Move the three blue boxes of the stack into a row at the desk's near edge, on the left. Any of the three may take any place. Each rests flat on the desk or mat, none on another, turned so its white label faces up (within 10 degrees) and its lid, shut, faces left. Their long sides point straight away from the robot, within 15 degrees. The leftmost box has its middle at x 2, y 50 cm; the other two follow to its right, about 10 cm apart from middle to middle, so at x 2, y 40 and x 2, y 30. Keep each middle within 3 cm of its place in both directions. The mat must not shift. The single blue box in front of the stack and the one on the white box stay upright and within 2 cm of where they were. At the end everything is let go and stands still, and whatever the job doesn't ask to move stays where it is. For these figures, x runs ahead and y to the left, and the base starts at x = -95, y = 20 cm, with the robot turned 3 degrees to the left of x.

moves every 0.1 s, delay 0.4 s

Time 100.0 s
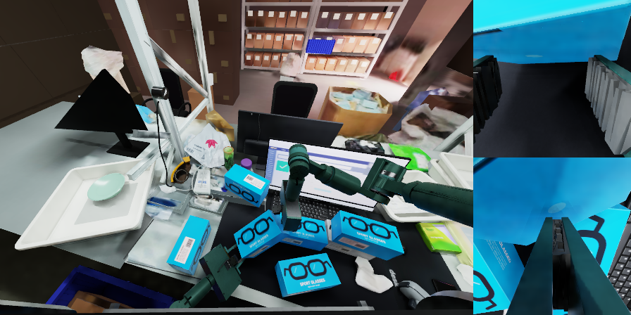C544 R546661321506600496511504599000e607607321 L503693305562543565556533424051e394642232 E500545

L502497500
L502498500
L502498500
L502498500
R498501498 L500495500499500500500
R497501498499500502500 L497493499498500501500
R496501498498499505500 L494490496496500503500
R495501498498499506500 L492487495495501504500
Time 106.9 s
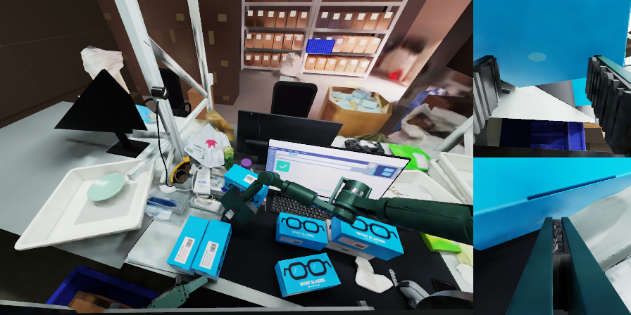C544 R481687333443579477427464558000e580614310 L467689279581528552539408489051e355626212 E500545

R519449499502496492500 L498449493510511509500
R526448496503495491500 L500447500512513511500
R531456495503495490500 L503454502513514513500
R536471496503495490500 L507467509514514514500
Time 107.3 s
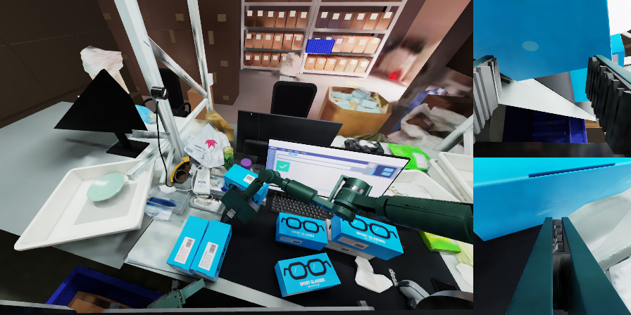C544 R485683333447581474424469557000e581611313 L466683275581529550543411483051e354623207 E500545

R538482495504494490500 L510479514514515514500
R540492495503495490500 L512488520514515513500
R540498494503495490500e514499504 L513493523515515513500
R541500495503495489500e513499503 L514496523515515514500
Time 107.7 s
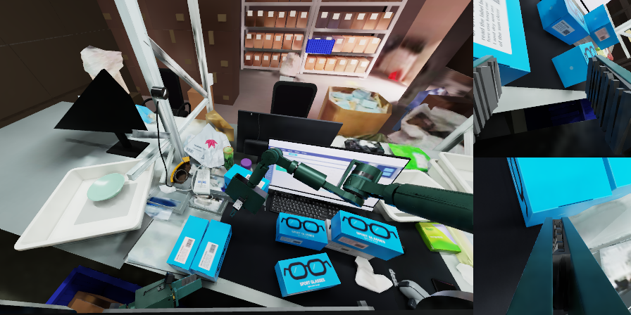C544 R496662332460588475417476550000e589605320 L467663276584536539552426458051e353619203 E500545

R540499494503495489500 L515494524516515513500
R541499494503495489500 L515494524516515513500
R541499495502495490500 L514495524515515514500
R541500494502495490500 L514495524515515514500e518517570
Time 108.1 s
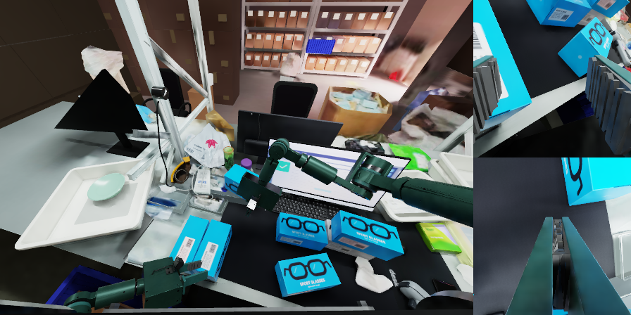C544 R514661329476594476410488543000e595602323 L472660284583547529553448433051e357628216 E500545

R542500494503495489500 L515494524515516513500e521511570
R541500494503495489500 L515494524515516513500
R541499494503495490500 L515494524515515513500
R543501494503495490500 L515496524515515514500
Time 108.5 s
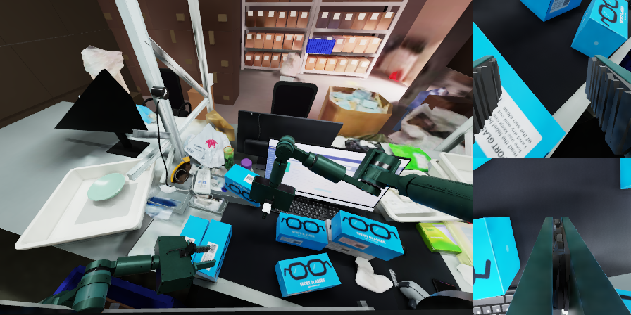C544 R531661327493597479407501536000e601600325 L478659293578558522543475413051e363637241 E500545

R545503494502495489500e516502498 L515497524515515514500
R549507494502495489500e521505496 L516499525515515513500
R552511494503495490500 L516502525514515513500
R554515494503495490500 L516506523513514512500e528489532
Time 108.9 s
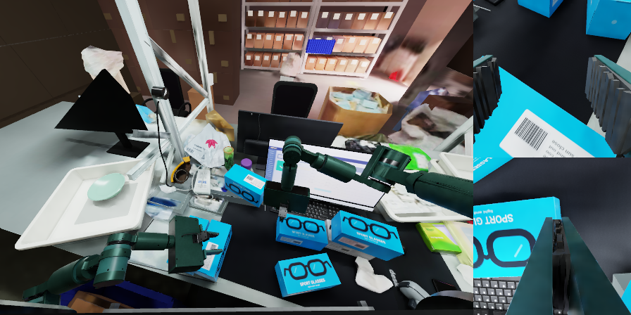C544 R549660324509598483405514529000e608599326 L484657303570569519524503403051e373638267 E500545

R554517494502496491500 L515508521513513511500e526490524
R554518494502496491500 L515509519512512511500
R554519495502496491500 L515509520512512511500
R531511497501498495500 L509504512506507506500
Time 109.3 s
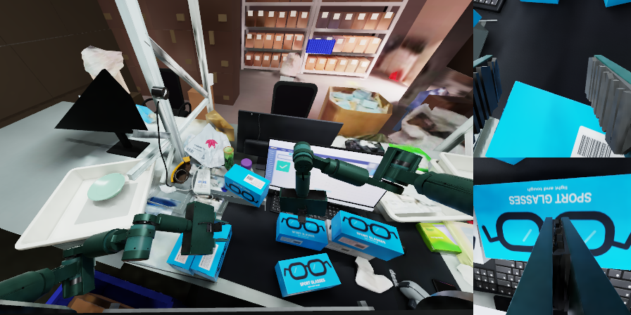C544 R570664322525596489406527523000e618599325 L490658313559578520499526403051e385633287 E500545

R509503499 L503500504
hold
hold
hold
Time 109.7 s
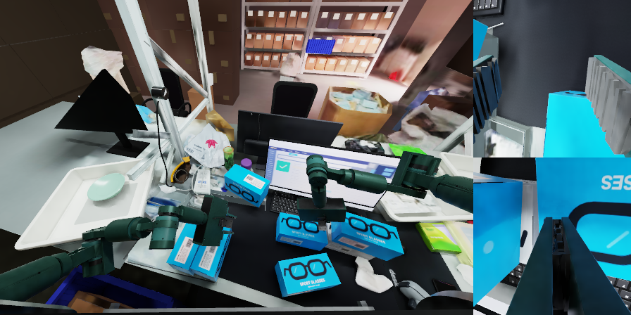C544 R590671320537593492409538519000e629600322 L495662320551583523480537409051e392629295 E500545

R506506499
R513512498
R517513497500501501500
R517513496
R510513498
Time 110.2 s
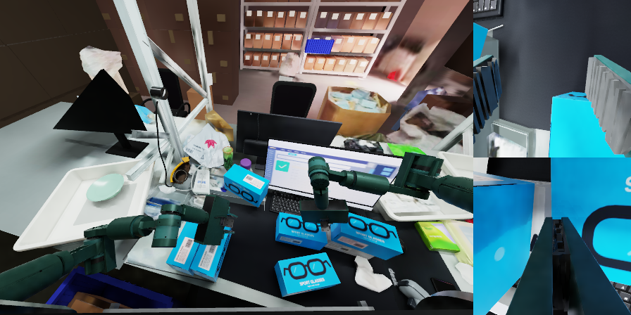C544 R590671321536593493409536519000e632600321 L495662320551583523480537409051e393628296 E500545

R503514500
R495508501
R489502503
R475501506
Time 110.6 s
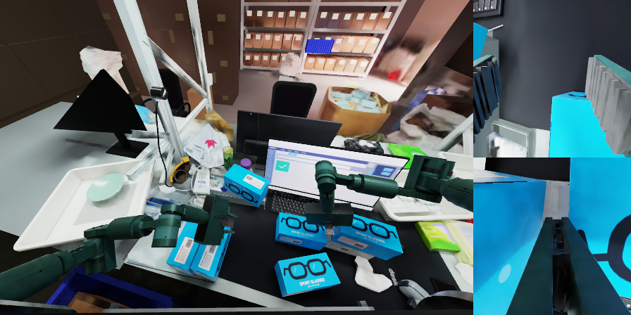C544 R596676320535593493409536520000e636600319 L495662320551583523480537409051e393628296 E500545

R462502508
R457501509
R500500500500500500500
R500500500500500500500 B500500500
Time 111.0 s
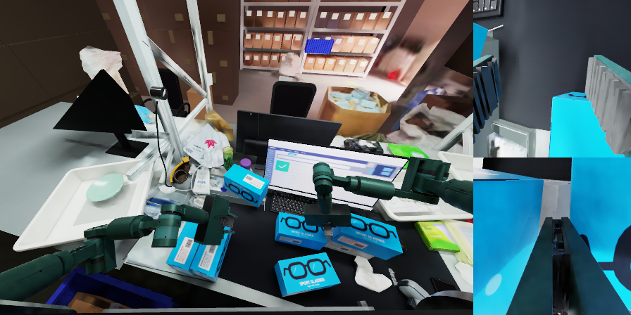C544 R593678321537593492410538520000e633602319 L495662320551583523480537409051e393628296 E500545

R502503504
R493502501
R502500500e501500500
hold
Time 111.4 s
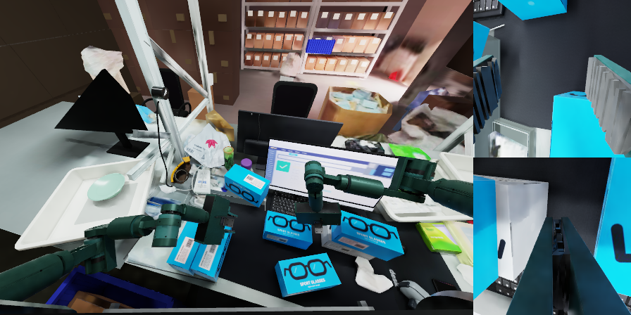C544 R590678323538592492410539521000e628603320 L495662320551583523480537409051e393628296 E500545

hold
R496501499
R491502498
R486502497
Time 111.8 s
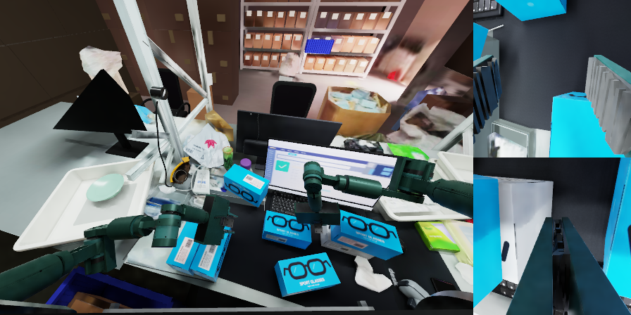C544 R587678322536593492409537520000e627604320 L495662320551583523480537409051e393628296 E500545

R483502496500501501500
R484502498
R486501501
R486500503
R486500503
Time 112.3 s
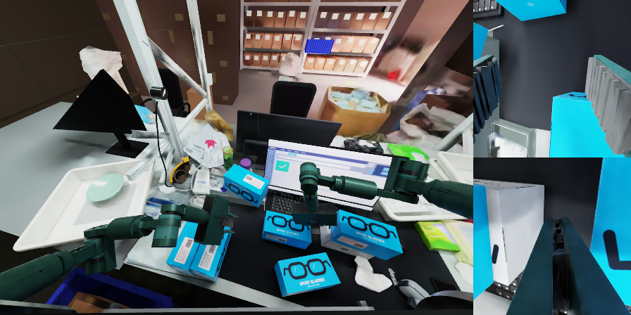C544 R582679321535593492409536520000e624605320 L495662320551583523480537409051e393628296 E500545

R487499503
R487499503
R497492502497512506500
R508485500495525512500
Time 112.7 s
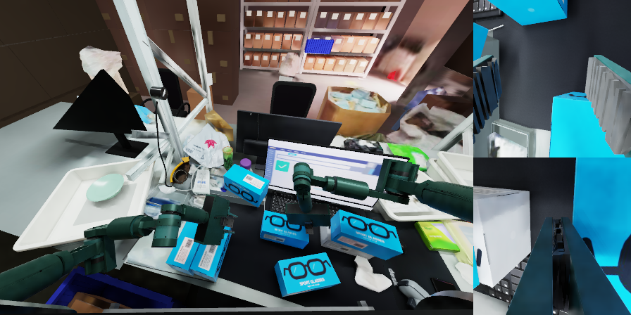C544 R577679321536593492409537521000e619606321 L495662320551583523480537409051e393628296 E500545

R512487499495533513500 L507502504
R508493496495536513500 L513504508
R505497495495537512500 L517505511
R504499495496537511500 L518506512499500501500
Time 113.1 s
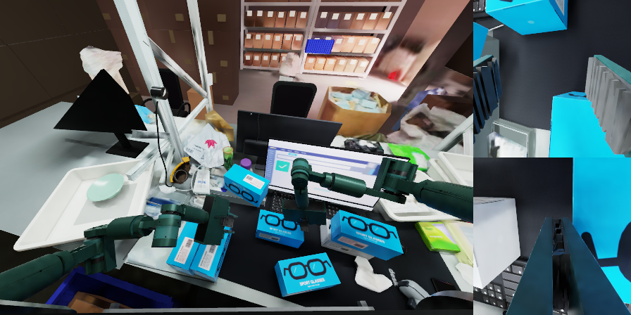C544 R575676323525596484411529536000e623605319 L495662320551583523480537409051e394628296 E500545

R504500495497538510500e544508467 L520508512
R504500494498538510500e544507462 L521509512
R502501494501537508500 L520511512499501500500
R502503495503538506500 L520512513
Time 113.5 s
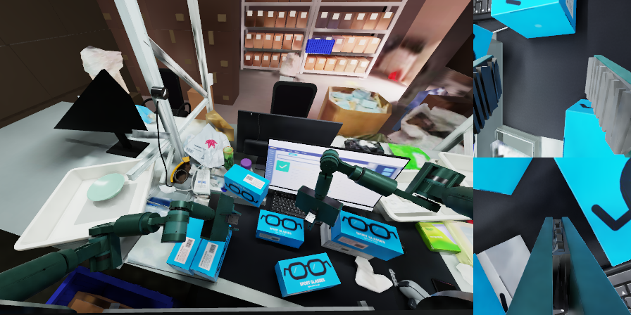C544 R577674321494596472439519577000e643606311 L501664325550584522480536409051e399626298 E500545

R501503496504538505500 L520513513
R502504495505537504500 L520514512499500501500
R502503497503520502500 L512508506
R502502498501504500500 L504501501
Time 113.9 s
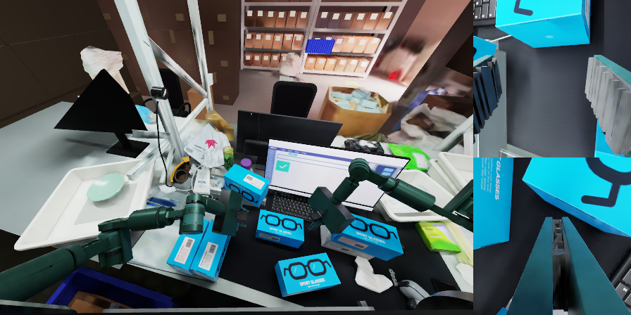C544 R576674319468593485489513599000e659607297 L509669330550584521480535409051e406624300 E500545

hold
hold
hold
hold
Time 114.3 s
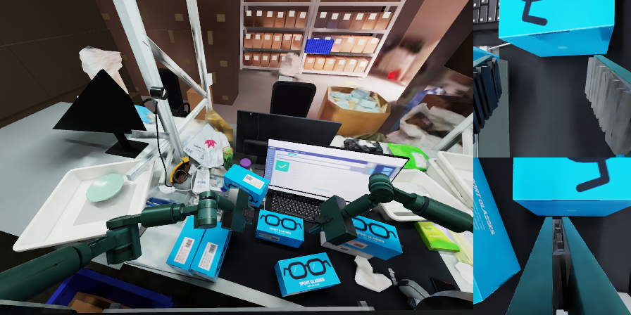C544 R577675317462593500521509597000e668606288 L514673334549585521479534408051e410622300 E500545

R497504499 L502511499
R495509499500501500500 L504520499500501499500
R495519499 L503529498
R496528499 L503535498
R497532499 L503536498
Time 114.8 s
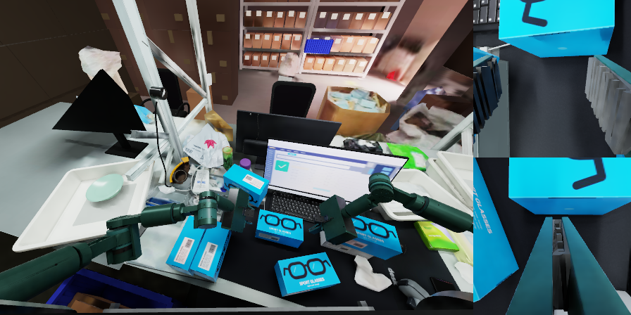C544 R577675318463593501521508597000e667607287 L515673333550584520479534408051e411623300 E500545

R498532499 L503533499
R496523499 L505522498
R494513500 L508513497
R494506501 L509505498
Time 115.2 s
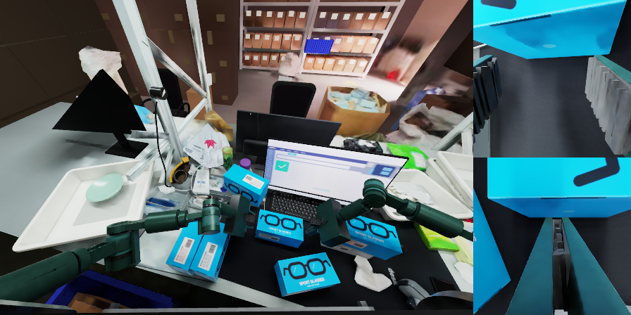C544 R575685318462593501522508597000e665611285 L516687333550584520479534409051e412625296 E500545

R495502501 L508502498
R495498501e498499506 L506499498
R495497501e498498507 L505496498e503494507
R495495502 L504495499e501494509
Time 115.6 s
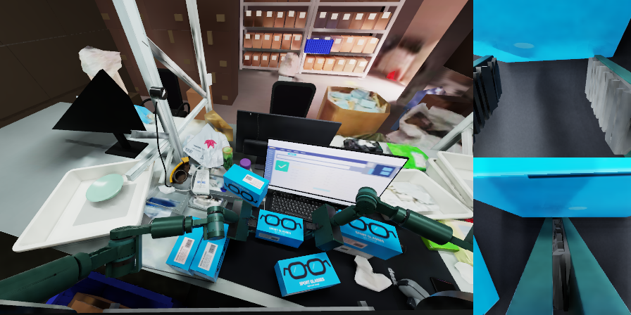C544 R573692318462593501522508597000e662615283 L519694332550584520479534408051e415626294 E500545

R496494501 L504494500
R496493501 L504492499
R497492501 L503491499
R498495501 L503494500
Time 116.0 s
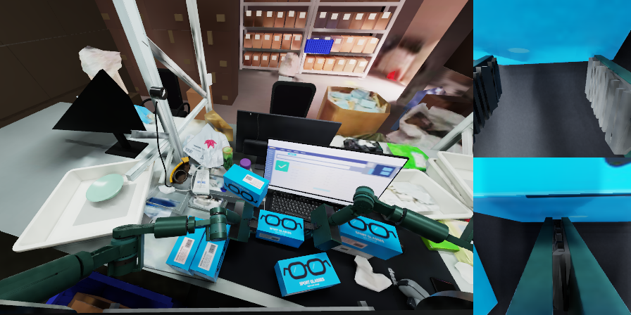C544 R573692318464593500522508597000e661615285 L520694332549585520478534409051e416625295 E500545

R498498501 L503497500
R497499501 L502498499
R497499500 L502498499
R498499500 L503499499
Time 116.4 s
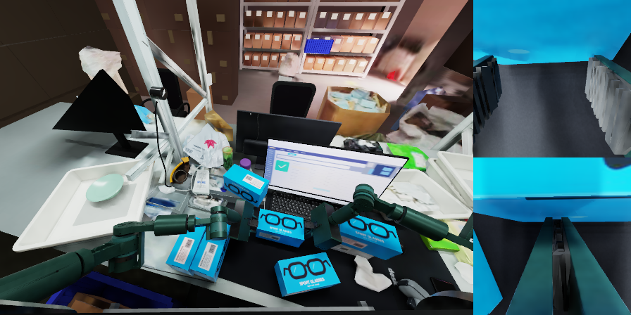C544 R573690318465594500522508597000e661615286 L520692332548585521478534409051e416624296 E500545

R498499500 L503499499
R498499500 L502498499
R498499501 L502498499
R498499501 L503498499
R497499500 L503498499
R495497503500498501500 L499497497498498500500
R493496505500496501500 L496496496496496500500
R489495507501493501500 L492494494494493501500
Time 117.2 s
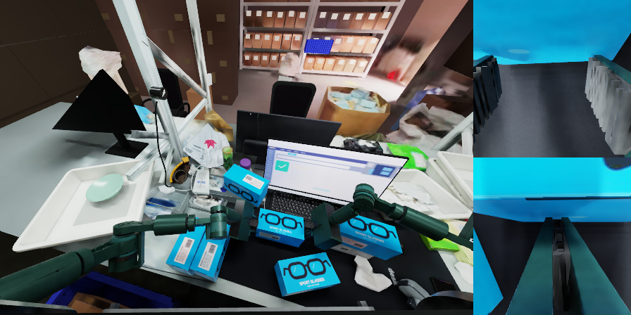C544 R573690318465594500522508597000e660615286 L520692332548585521478534409051e416624296 E500545

R486493508502491500500 L489494492493491501500
R485492509502491500500 L488493490492490500500
R484492509502490501500 L488493489491490500500
R484492509502488501500 L489493487491488500500e493502500
R484492509502488501500 L489493485491487500500
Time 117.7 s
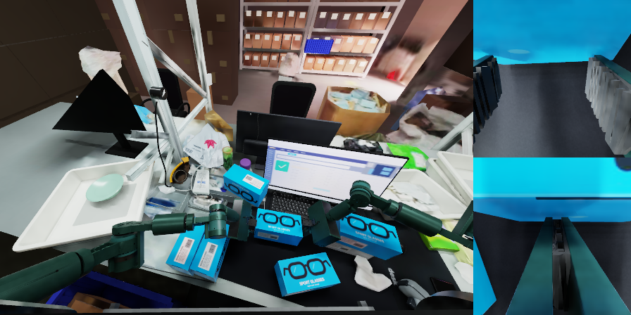C544 R570688320465594498514507599000e657615290 L516690330544588518486527405051e415624296 E500545

R485493508502487501500 L491494483491487499500
R486494506502486501500 L493494482491486498500
R486494504502487502500 L495495480492487498500
R486495502502487502500 L496496478494487498500
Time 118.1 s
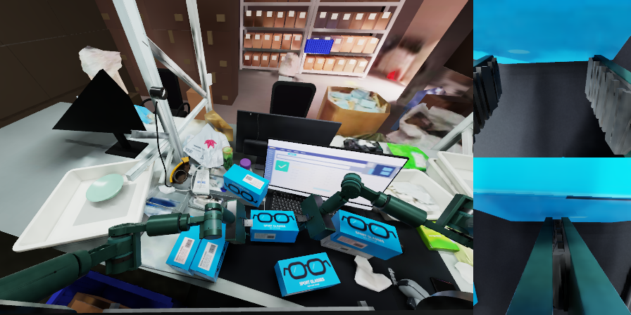C544 R565685325466594495497505600000e651616296 L510688325540590514502514401051e412626295 E500545

R487496499501487501500 L498496477494487497500
R487496498501487501500 L498496477495487497500
R487496497501488501500 L499496478495487497500
R487496497501488501500 L500497477495488497500e496508484
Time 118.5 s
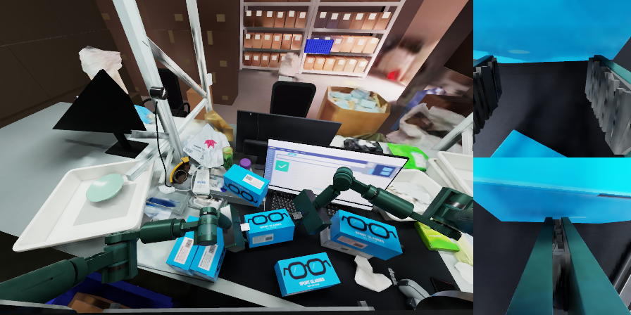C544 R560684327467594491478502597000e646615301 L506686316539591511522503402051e410630289 E500545

R486497496501487502500 L500497477495487496500e496508484
R485497495501487502500 L500497478496488496500
R484496495501488502500 L499497477495488496500
R484496494501487502500 L500496477495487495500
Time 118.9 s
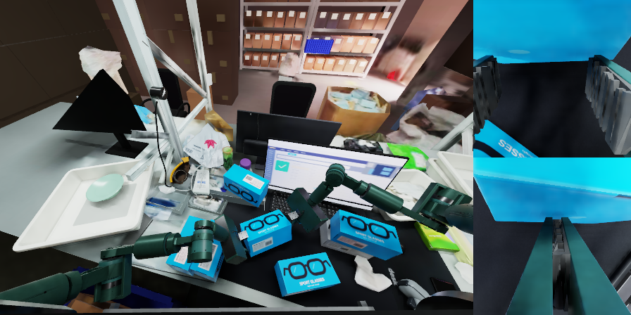C544 R556682327469594486460500592000e641615305 L505685305540591512540494408051e409634281 E500545

R483496494501487502500 L500496477495487494500
R481495495501487502500 L499496478494486494500
R480495495501487502500 L498496480493487493500e488507479
R480495496501488502500 L499495483493488491500e484506481
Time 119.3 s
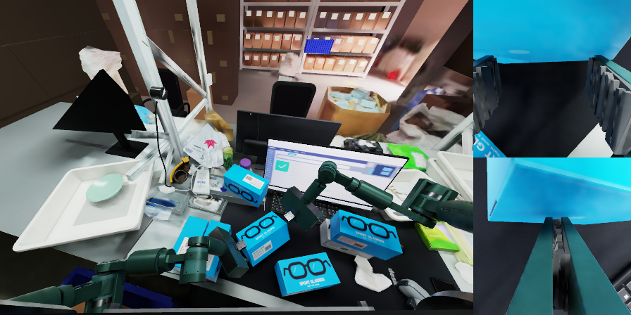C544 R550681326470594483444497583000e634615308 L505684295543589513555486418051e407638272 E500545

R481494497501489502500 L497495486494488490500
R481494497501490502500 L497495487494488489500
R481494497501491503500 L497495489494489488500
R481494497501491503500 L496495490495490488500
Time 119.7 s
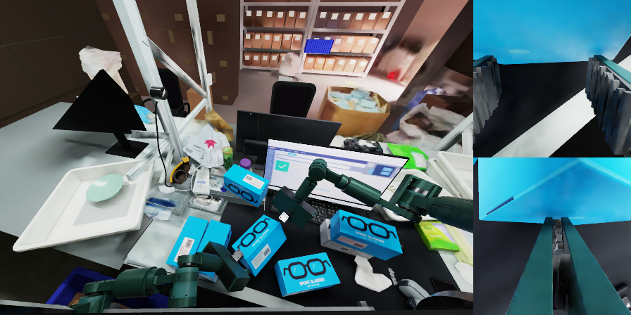C544 R543679325471594479429494571000e627614312 L504683286549586513567472431051e403641261 E500545

R482494497501492502500 L496494491495490488500
R482493497501492503500 L496494492495490488500
R482494497501492503500 L496495493496490487500
R482495496501493503500 L496495493496490487500
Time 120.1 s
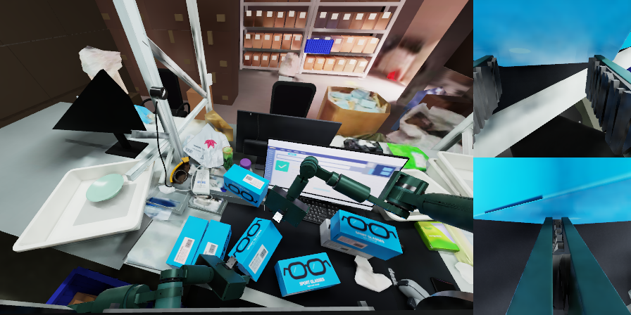C544 R536677325472593477421490560000e620614314 L503681280561578515571455445051e394643249 E500545

R482495496501493503500 L495495493496490487500
R483495497501493502500 L495495494496490487500
R482495497501493502500 L495496495496490487500
R482495497500493503500 L495496495496490487500
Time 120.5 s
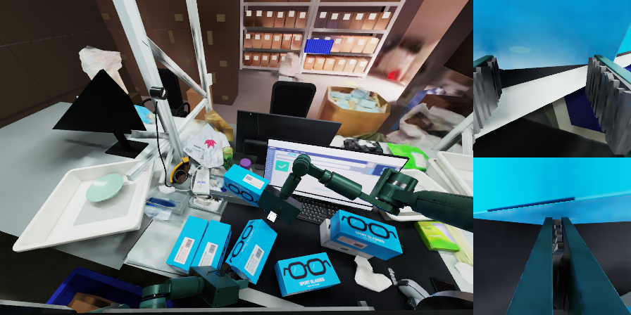C544 R529675325471593476415486550000e614613316 L502679276572567519568439459051e385641235 E500545

R482496497500493503500 L495496495496491487500
R481497497500493503500 L495497496496491487500
R482502497500493503500 L495501497496491486500
R483507497501493503500 L496506497496491486500
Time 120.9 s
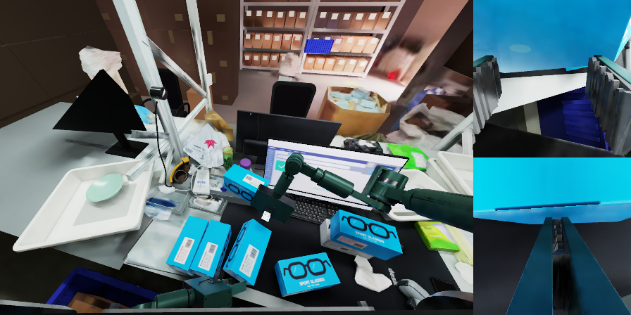C544 R522673325470592475411482541000e607612317 L501677274580553527559424472051e378637220 E500545

R484512497500494503500 L496511498496492487500
R485516497500494503500 L496514499496493488500
R488517497500496502500 L496516500498494491500
R490517497500497501500 L496516501498496493500
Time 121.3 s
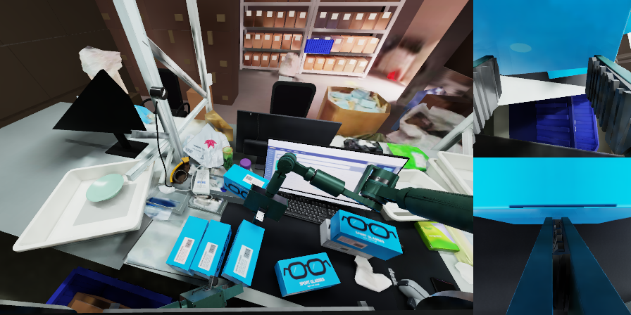C544 R514674325469591474408478532000e601611317 L499678272585539535546413483051e377632209 E500545

R492516497e488507492 L496514502499497496500
R493515498e489507492 L495514504
R495512498 L496510503
R496509498 L497508503
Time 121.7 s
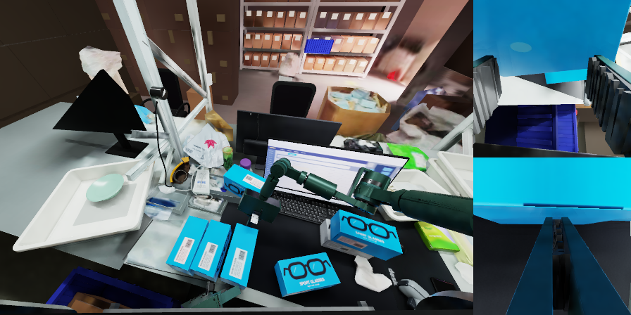C544 R509681325468591472407475526000e596613316 L497684271587528540535407489051e380631204 E500545

R497504497 L498505503
R499501497 L499501503
R500500497 L499500502
R499500497 L499501502
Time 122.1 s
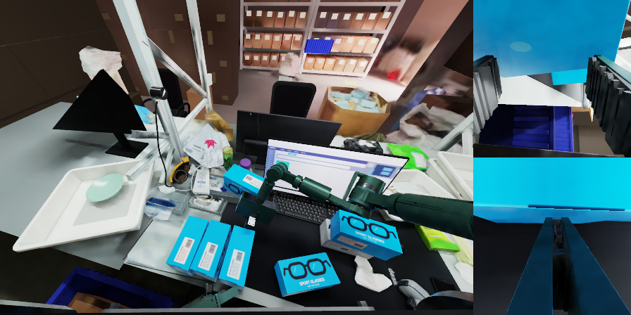C544 R507686325468591473407474525000e593614314 L496688271587526542533406490051e381631205 E500545

R500501497 L499501502
R500501496 L499501502
R499500497 L499501502
R500500497 L499501502
R500500496 L499501502
R500500500 L498501499
R501501504 L497501496
R503499508 L495501491
R505498512 L494499487
R506481509 L488486491
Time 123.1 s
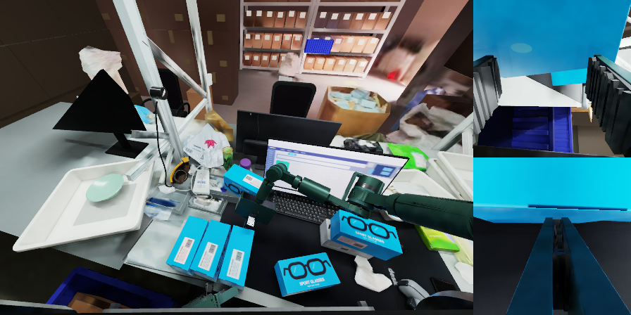C544 R507686325468591473407474525000e592614314 L496688271587526542533406490051e381631205 E500545

R507463503 L482474497
R508458501 L480471499
R509459500 L480472499
R509458500 L479471499
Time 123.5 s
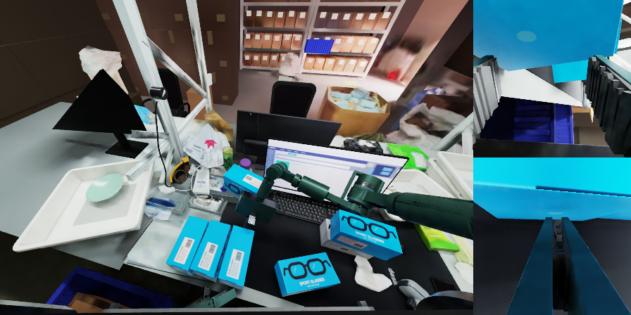C544 R508684327468590470406475525000e593612315 L493685269587526543533406490051e378629202 E500545

R508458501 L479471499
R505476501 L488484499
R502494501 L496497499
hold
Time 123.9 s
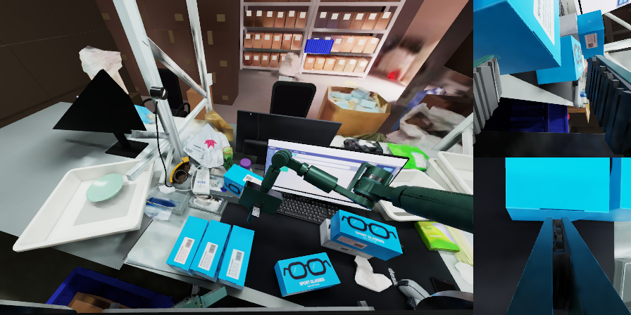C544 R512666327468590470406475525000e597608319 L485672269587526543533406490051e368624199 E500545

hold
hold
hold
hold
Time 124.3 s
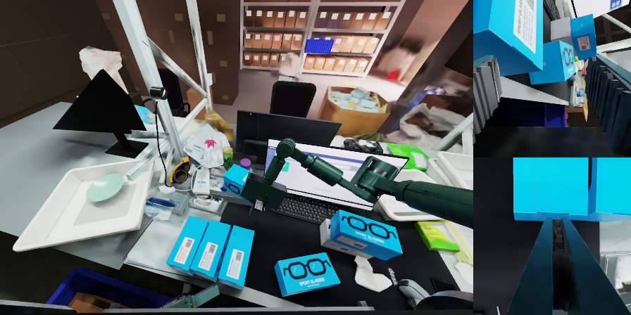C544 R512658327467590471407474524000e598605322 L482668269587526543533406489051e364621197 E500545

hold
hold
hold
hold
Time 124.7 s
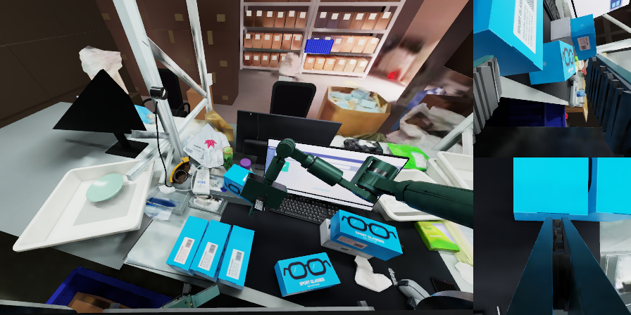C544 R512658327467590470407474524000e598605322 L482668269587526543533406490051e364621197 E500545

hold
hold
hold
hold
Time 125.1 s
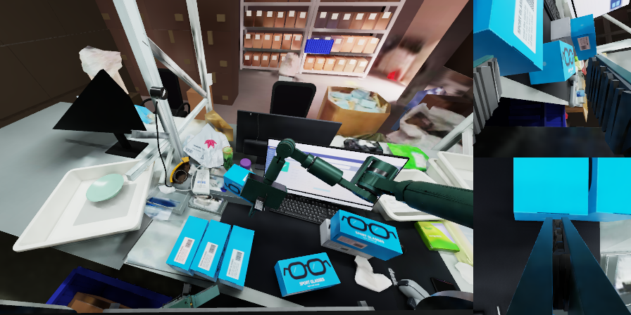C544 R512658327467590470407474524000e598605322 L482668269587526543533406490051e364621197 E500545

done
